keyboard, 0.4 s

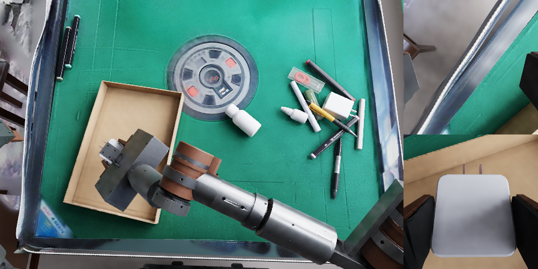R -211 677 121, -54 75 39, 58 -1 82, 49. L -464 666 136, 0 96 26, 77 -17 61, 72. Camera 758, -3 97 24, 100 3 0

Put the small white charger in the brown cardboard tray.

R> a1 f1 s1 x43
